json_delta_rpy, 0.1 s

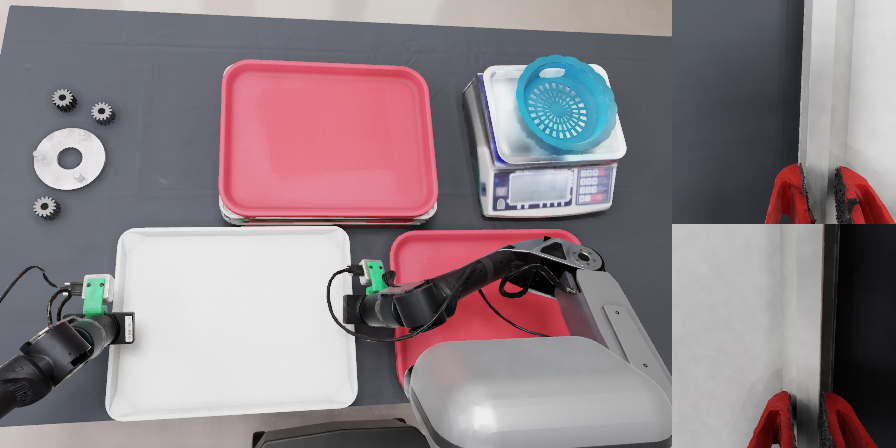R 269 47 71, 11 27 -96, -3 -96 -27, 8. L 278 483 71, 28 -1 -96, -2 -100 0, 10. Camera 183 206 1010, 27 -14 -95, -7 -99 13

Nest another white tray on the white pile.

{"right": {"position": {"x": -0.5, "y": 0.0, "z": -1.3}, "grip": 0.00}, "left": {"position": {"x": -0.4, "y": -0.4, "z": -1.8}, "grip": 0.00}}
